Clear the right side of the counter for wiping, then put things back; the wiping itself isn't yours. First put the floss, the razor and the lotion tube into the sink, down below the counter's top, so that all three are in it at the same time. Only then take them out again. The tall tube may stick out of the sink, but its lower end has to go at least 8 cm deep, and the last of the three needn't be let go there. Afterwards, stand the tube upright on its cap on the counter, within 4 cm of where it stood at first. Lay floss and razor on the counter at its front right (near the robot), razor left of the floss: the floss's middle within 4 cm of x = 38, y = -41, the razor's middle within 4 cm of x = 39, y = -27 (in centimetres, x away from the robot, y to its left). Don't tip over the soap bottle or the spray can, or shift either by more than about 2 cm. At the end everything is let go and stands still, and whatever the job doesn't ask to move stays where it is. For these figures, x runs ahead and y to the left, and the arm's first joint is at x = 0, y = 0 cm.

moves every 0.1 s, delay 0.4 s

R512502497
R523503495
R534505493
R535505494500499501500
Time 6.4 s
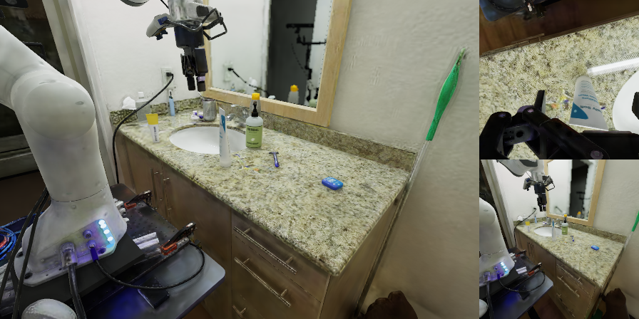C525 R470525424508599491456512589089e385443344

R535504493501498501500
R536504493
R535504493501498500493
R534505494500497501493
R535506493501498501492
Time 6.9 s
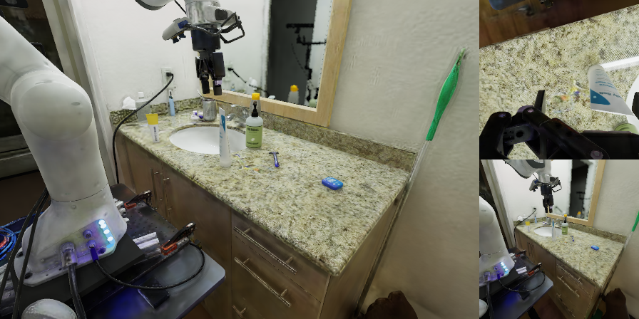C525 R483528421507599491455511589089e390440348

R536506493501498501500
R535507493
R534506493501498501500
R535507493501497501500
R535507493501497501500
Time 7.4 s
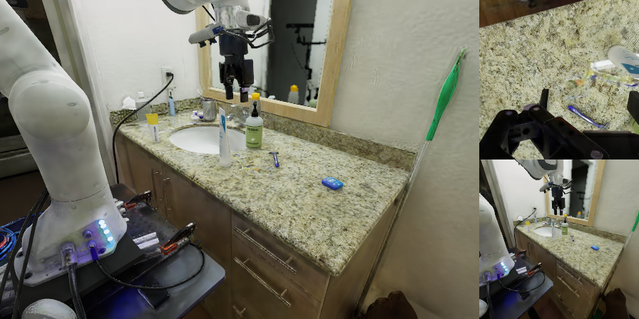C525 R501531417506600493452509587080e401437355

R534508495501498501500
R534509495501498501500
R534510494501498501500
R534511494502498501500
R533510494502498501500
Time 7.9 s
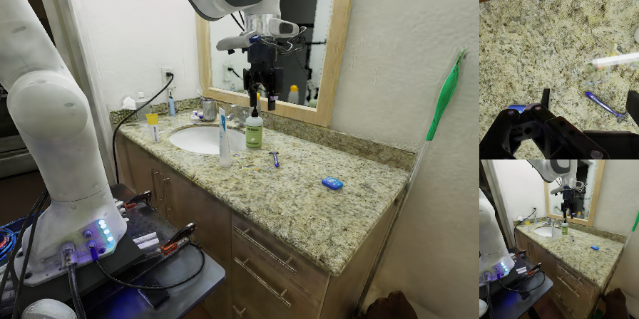C525 R518535412505600494449507585079e413436362

R533510493501497501500
R533511494501497501500
R533512495
R534513494502498501500
R533513494501497501500
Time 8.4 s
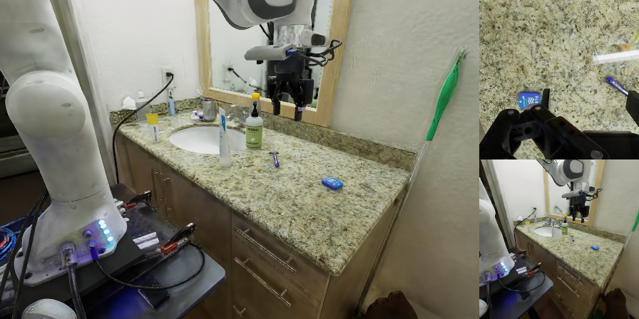C525 R537541408503600497445505583079e428438370

R533514495501498501500
R532515494501498501500
R530516495
R530517494501499501500
R518511498
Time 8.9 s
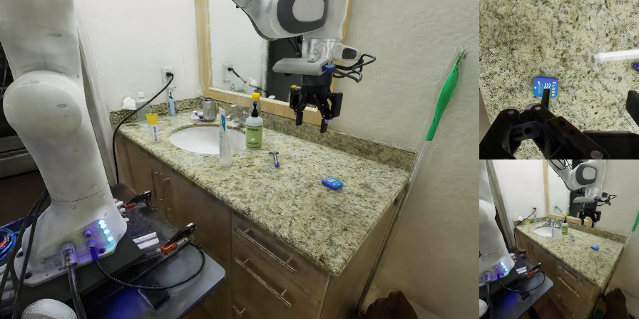C525 R551547404502600498442502581079e441443376

R515511499
R512511498501499500500
R516515497
R511511498
R506507501
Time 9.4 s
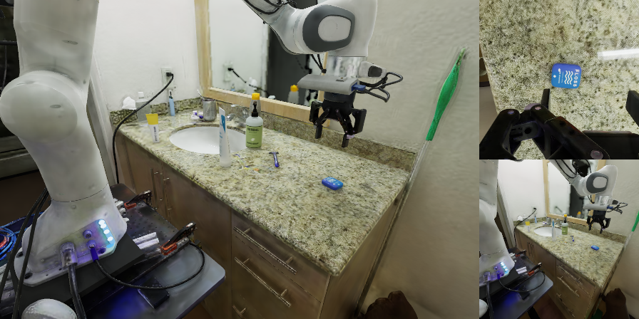C525 R564555402500600499440501580079e454450380

R503506501
R504510500
R504509501
R504506501
R503505500
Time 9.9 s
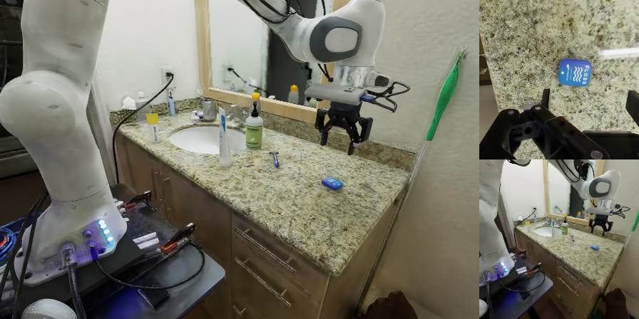C525 R569561400500600500440500580079e458453381

R504507500
R504507501
R503504501
hold
hold
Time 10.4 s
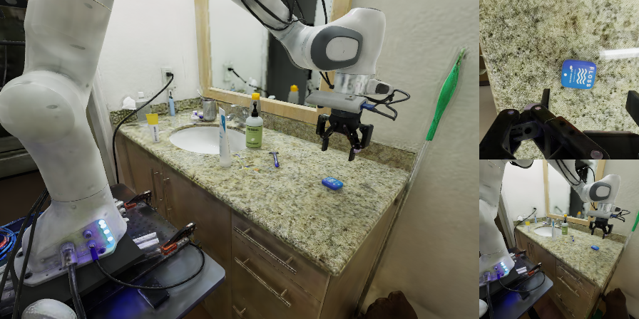C525 R570565400500600500440500580079e460455382

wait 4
R500510501500501500500
R500520501500502500500
R501530501500505500500
R503531502500506500500
R502526501500504500500
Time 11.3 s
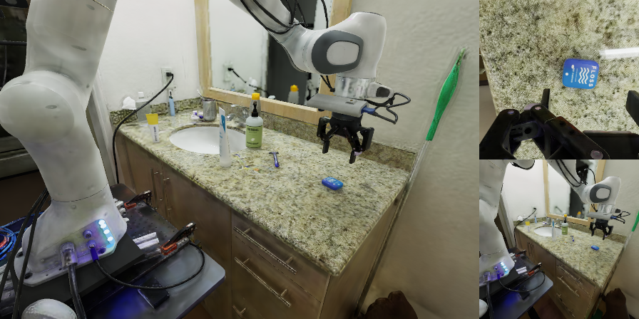C525 R571567400500600500440500580079e462457383

R501524501
R501519500
R501517500
R501511500
R500508500
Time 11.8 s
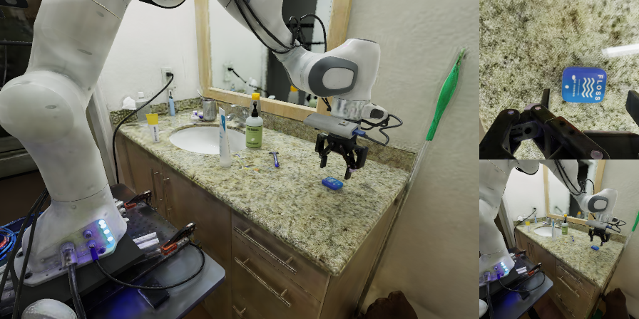C525 R571580401500600500445500584079e466461384

R500503500500500500460
R500501500500500500460
R501501500500500500460
R500501500500500500460
R500501500500500500460
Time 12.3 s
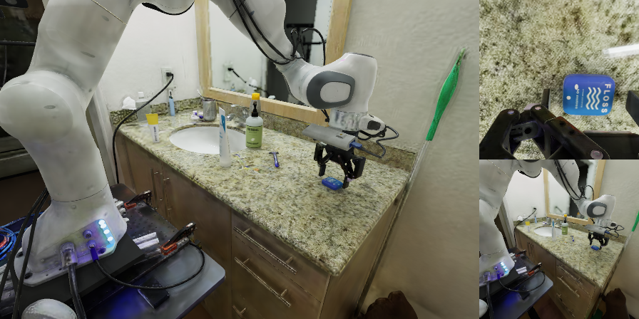C525 R571586401500600500446500584078e468463385

R500501500500500500460
R500501500500500500460
R500501500500500500460
hold
hold
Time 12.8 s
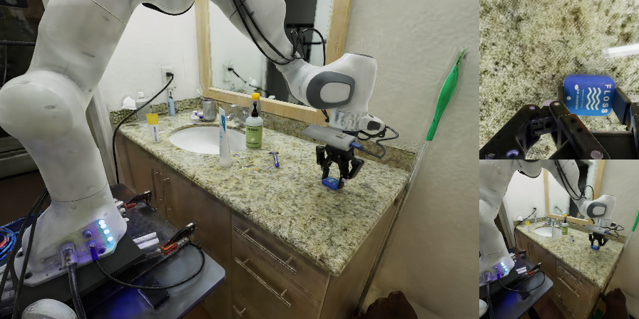C525 R571587401500600500446500584052e468463385

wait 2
R500492500
R500483500
R500465500
R498452499
R498467499
R498489499
R500504499
hold
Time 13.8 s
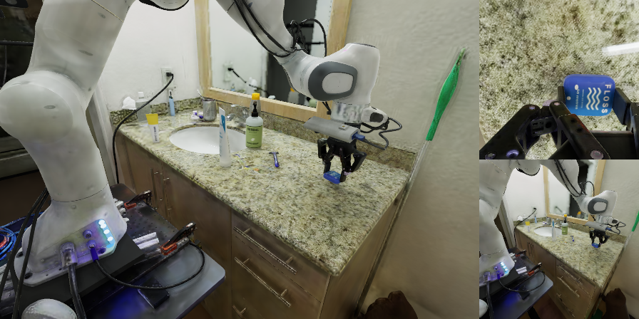C525 R572576401500600501445499584052e466461384

R500494500
R499497499
hold
hold
hold
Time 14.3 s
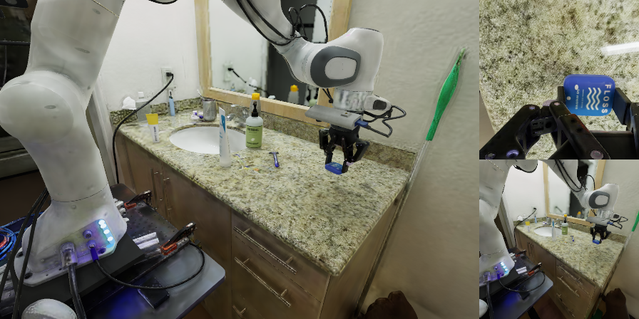C525 R571573401500600501445500584052e464458383

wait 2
R496488502
R492477505
R482470511
R475473515
R472482517
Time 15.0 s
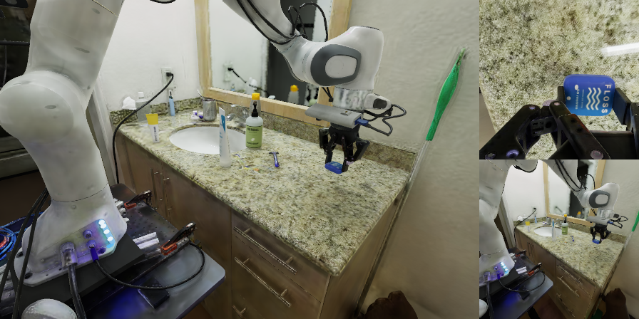C525 R571572401500600500446500584052e462457383

R473485517501501500490
R472488516501502501490
R472489517
R470492519
R470494519500501501490
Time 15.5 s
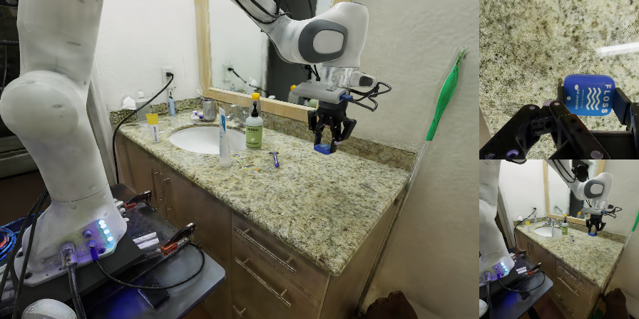C525 R562560408500600500446500584052e454450382

R470496518500502501490
R471497518501503501490
R470499518
R470501518501502501490
R471503518
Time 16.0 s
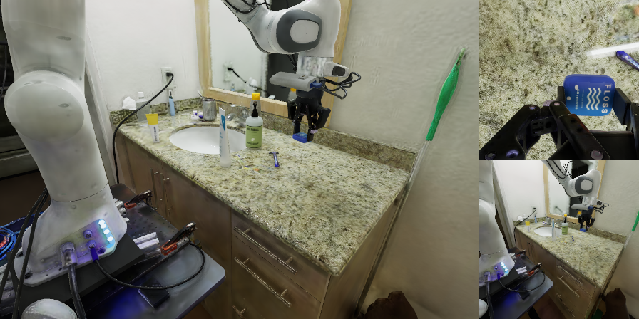C525 R546556419498600501448498586052e443444380

R471503519500502501490
R471504519
R471505518500502501490
R472506519501503501490
R472506520
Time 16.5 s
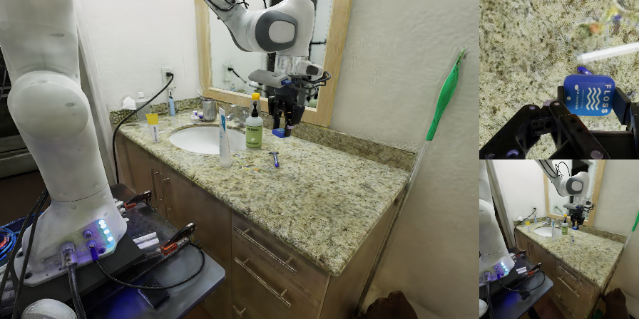C525 R531556429496600502452496588052e436441379

R472507521501502501490
R472507521
R475508522501502501490
R475507523501502501490
R475507523501502501490
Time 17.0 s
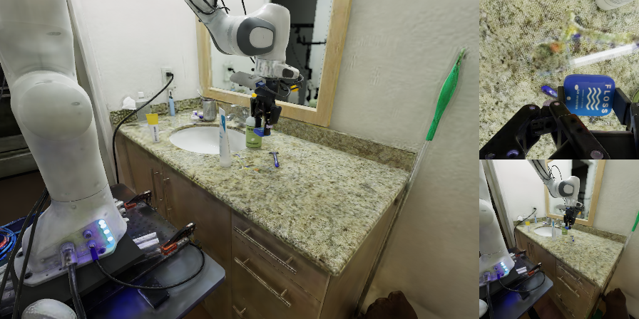C525 R519559438495600503455495589052e432440379

R476507524500502501490
R478508525500503501490
R479508527501503502490
R480509528
R481509527501502501490
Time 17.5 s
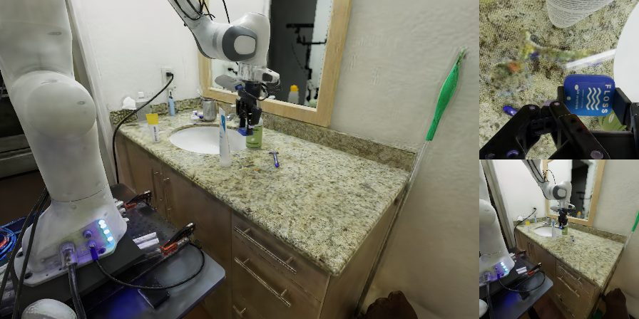C525 R504563451493600503458494591052e430440381

R481510528500502501490
R482510528500502502490
R483511528
R484513527501502501490
R483515527501503501490
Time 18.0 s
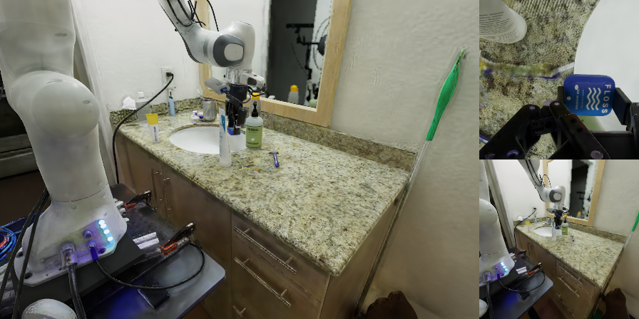C525 R495567464492600504462493592052e431441386

R483515527
R484516527500502502490
R485517527
R486519526500502502490
R486519525501503501490
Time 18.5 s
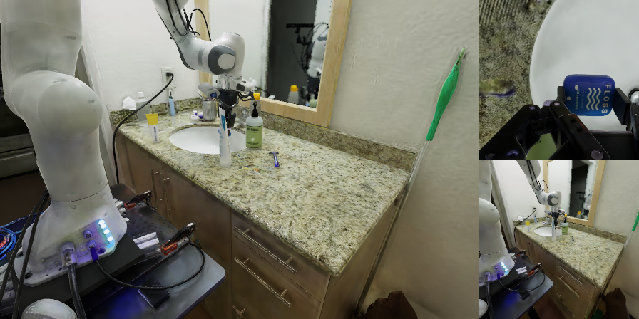C525 R485575479490599505466492593052e434445395

R485520525
R485521524501502501490
R486522523
R487522523500502502490
R487523523
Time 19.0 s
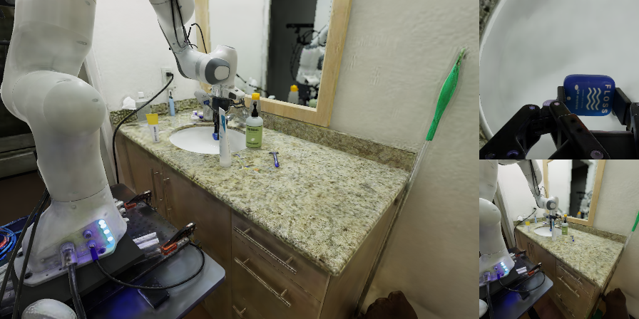C525 R478583491488599506469491595052e437451403

R486523523500502501490
R487524522
R487524521
R489525520500501501490
R489527519
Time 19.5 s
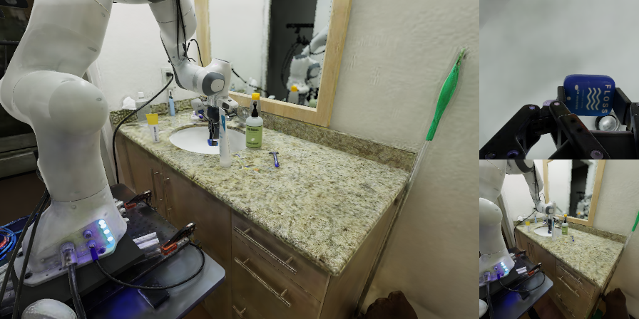C525 R471595502486599506472490596052e439459413

R490525517
R491521514
R493516511
R497508506
R498508504
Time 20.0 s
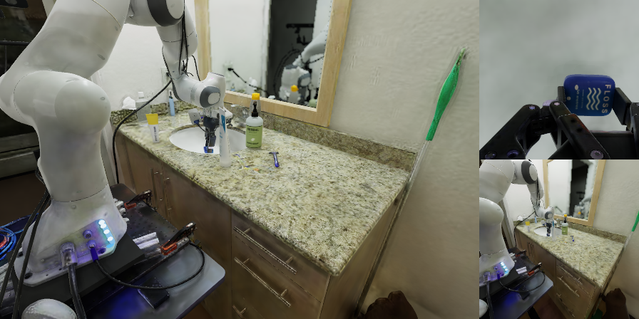C525 R465608512485599506474490596052e441469423

R498508503
R497511504
R498509504
R498506503
R499505503
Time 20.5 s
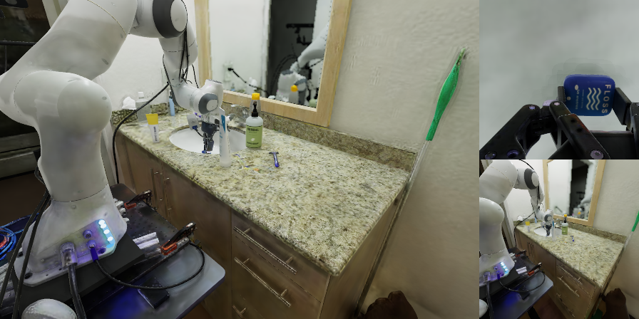C525 R462615516485599506474490596052e441475427

R498507503
R498507503
R499503502501500500523
R500500501501500500523
R500499500500500500523
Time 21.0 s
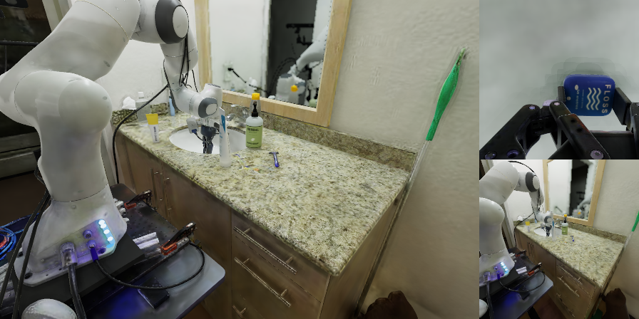C525 R461619517485599506474490596052e441478429

R500499499500500501516
R500498499500500501507
hold
hold
hold
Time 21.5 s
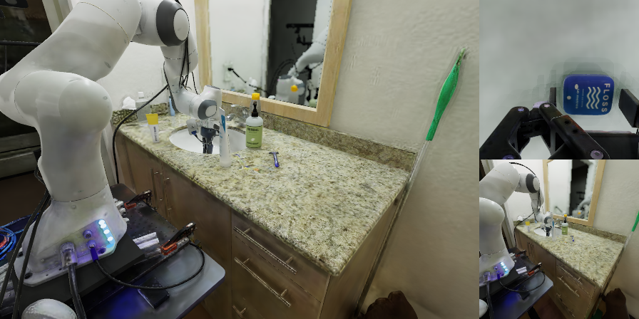C525 R461621518486599507474490596071e441479430

hold
hold
hold
hold
hold
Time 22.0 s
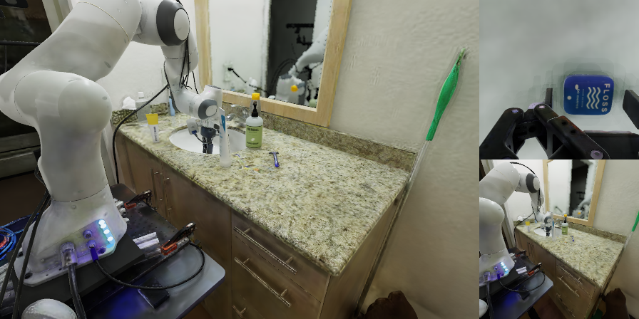C525 R461620518485599507474489596074e441478429

R502488499
R504475497
R510460486500499500500
R514455477500498499500
R518456469500494499500
R518458467500491498500
R519461464501487498500
R520463462501484497500
R520464461501482497493
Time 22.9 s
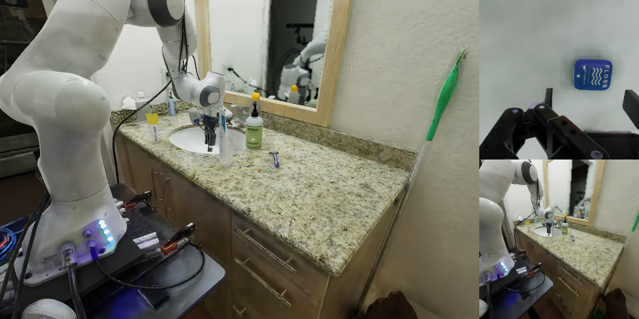C525 R466604512486599507471489595074e440467421

R520465462501482496493
R519467462501483497487
R520469461501484497493
R518474467500486497486
R516479472500488497492
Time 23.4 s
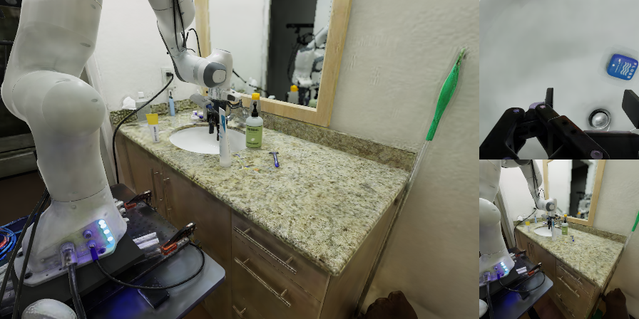C525 R476584493489599505446489583070e437452404

R514483476500488498487
R517483475500489498494
R520482475500489498492
R519482477500489498500
R520483479500489499500
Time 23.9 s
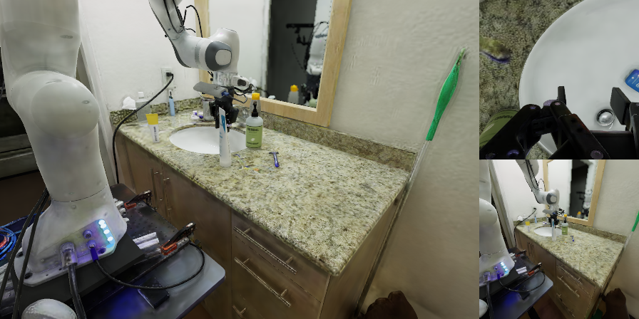C525 R485570476493600504425492566051e432443390

R522483479499489498500
R524484481499489498500
R525484482499489498500
R527486482500489499500
R528487482499489498500
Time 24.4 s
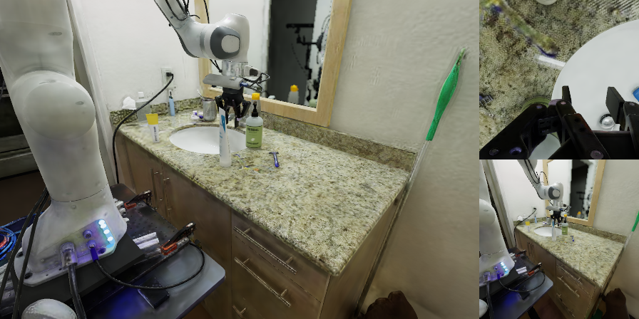C525 R495561464495600503413494549042e428440383

R529490483499489498500
R530492485499489498500
R532497485499490499500
R533501485499491499500
R532506487499493499500
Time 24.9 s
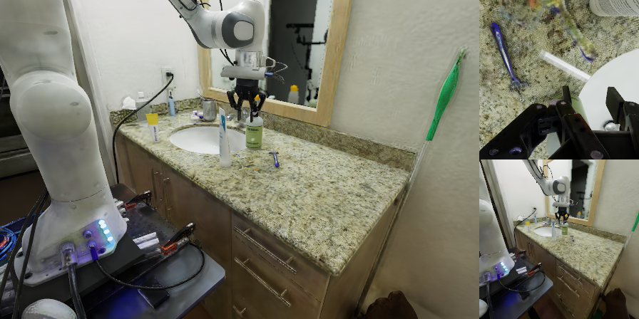C525 R508553454498600502405497530042e429439380

R532509487500494499500
R520507493500496499500
R516509495
R514509496500498500500
R519512494
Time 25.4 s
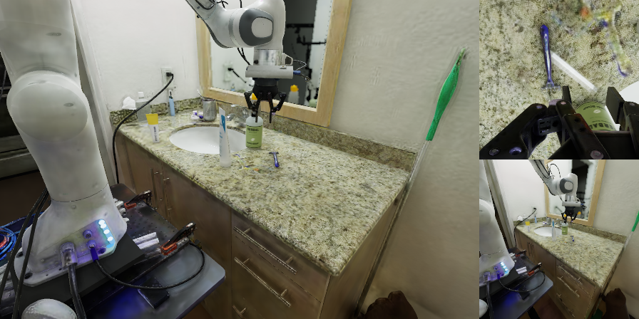C525 R524553446499600501401499514042e434441381

R513508496
R506507500
R503508500
R505511498
R505509499
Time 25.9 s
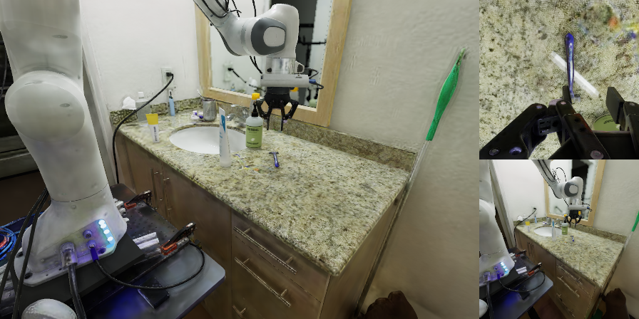C525 R532558442500600501400499510042e440444383

R504506500500499499500
R504506500
R505508499
R505508499
R504504499
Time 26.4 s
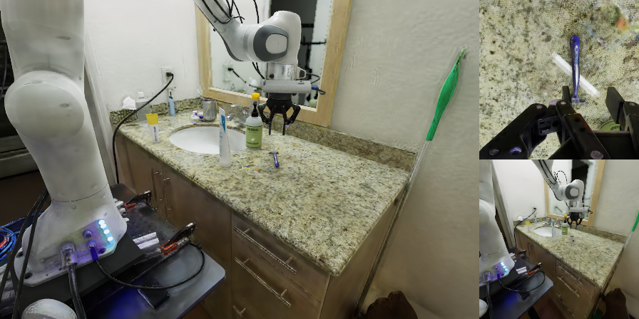C525 R534562442500600501400500509042e442445384

R502501500
hold
hold
hold
hold
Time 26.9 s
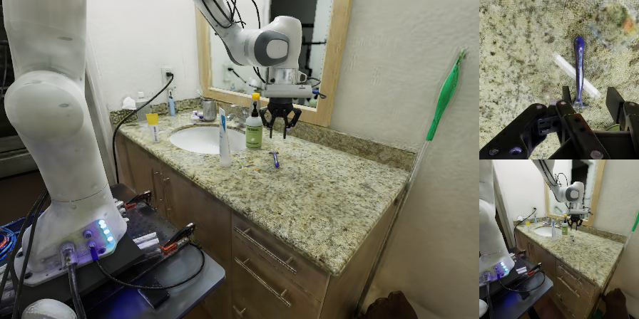C525 R535565442500600501400500509042e444446385

R501510501
R501521503499499500500
R500531506499497500500
R500531507500496500500
R500526505
R501525502
R500521501
R500518501
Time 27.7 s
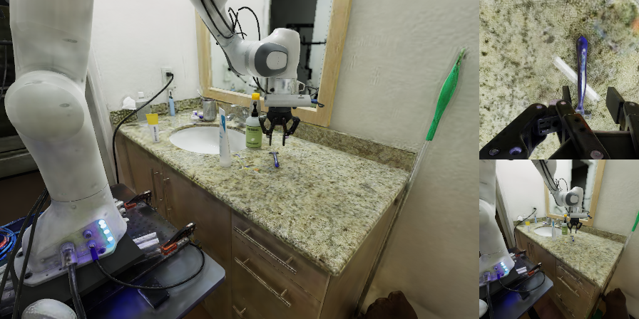C525 R534575443500600500400500505042e448449388

R500511501
R500508501
R500504501500500500460
R500501501500500500460
R500500501500500499460
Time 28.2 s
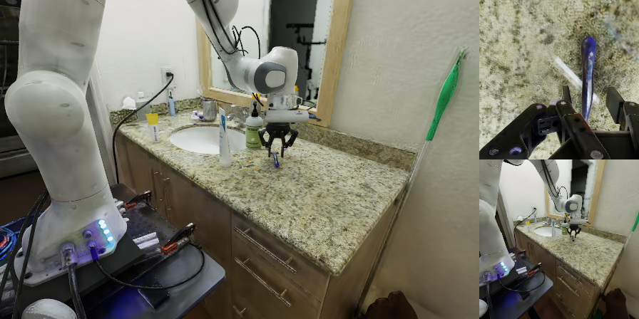C525 R535584443500600500400500505042e452452391

R500500501500500500470
R500500500500500500480
R500500500500500500488
R500500500500500500488
R500500500500500500488
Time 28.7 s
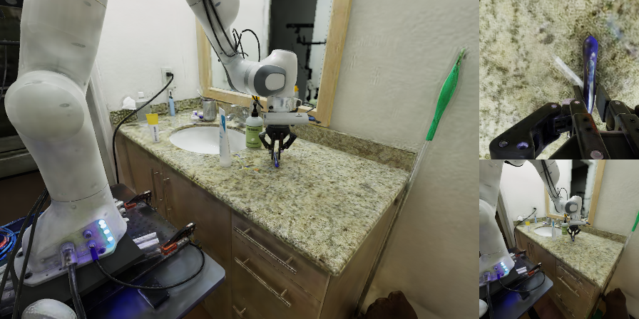C525 R535586444500600500400500504016e453453391

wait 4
R500491500
R500482500
R499466500
R499458499
R499473499
R499492499
R500507500
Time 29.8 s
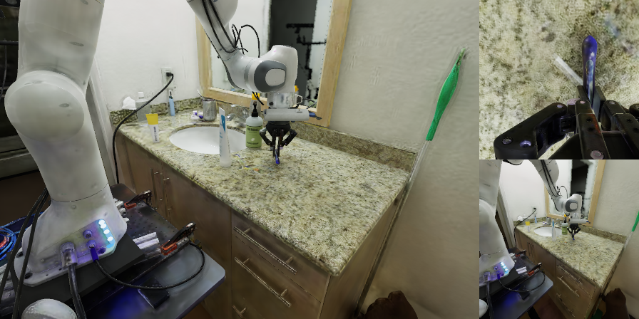C525 R535581444501600501400501504012e451451390

R501503501
hold
hold
hold
hold
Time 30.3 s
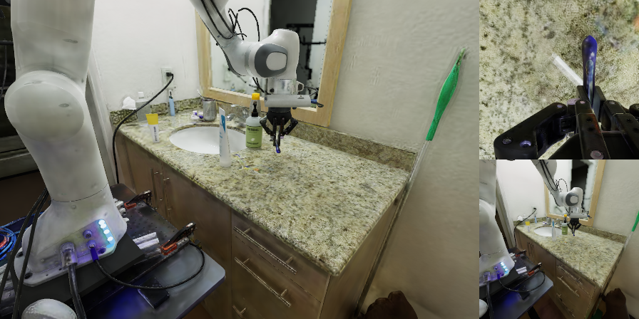C525 R535572444500600500400500504012e447448387

hold
R497487499
R494474498
R485457496500501500490
R478451495499503500490
R471450496499506500490
R469451498499508499490
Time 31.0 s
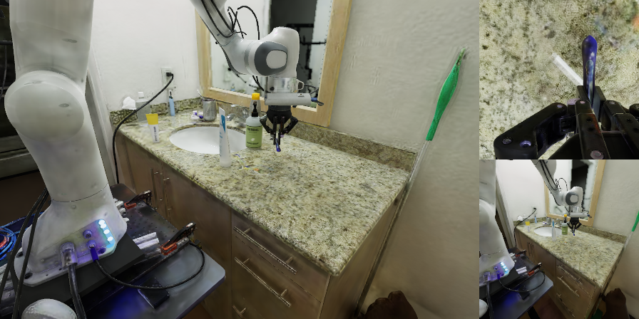C525 R534567444500600500400500504012e444446385

R468458503499509499490
R468464506498509499490
R471475512498508500490
R474481514499508500490
R475489519499507500490
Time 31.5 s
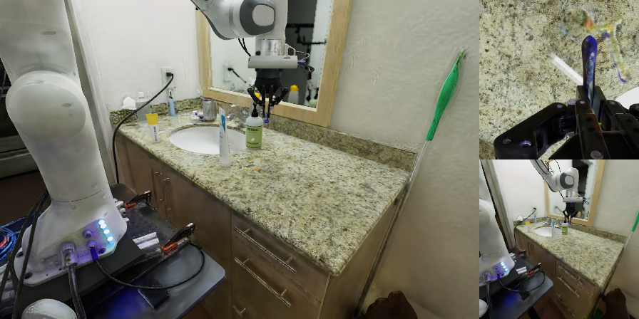C525 R520542443502600499401502516012e429439377

R474493522499507500490
R475500525499507499490
R478504524499507499490
R480510525499507499490
R482515526499507499490
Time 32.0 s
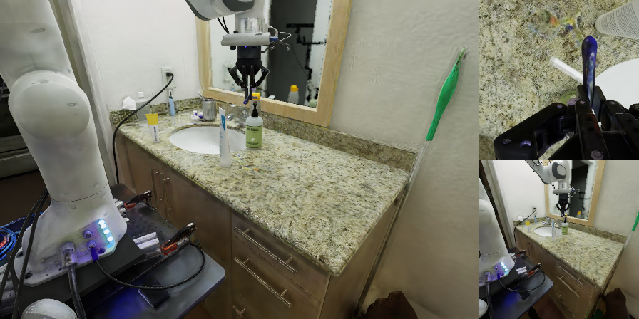C525 R507533450502600496404503529012e421437374

R485519526499507499490
R486521525499507499490
R488524523499507499490
R489526522499507499490
R491527520500508499490
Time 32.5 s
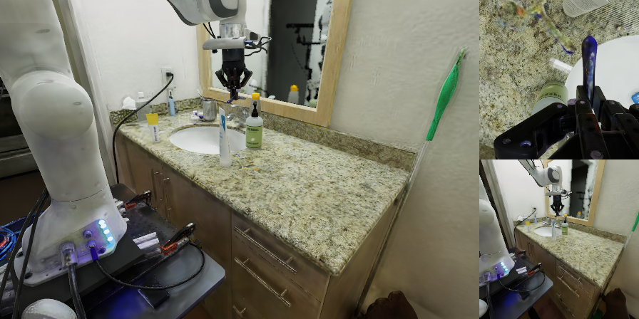C525 R496537463503600494409505541012e421438378

R493528520500508499490
R493529518499507499490
R493530518499507499490
R494530518499507499490
R495530517499507499490
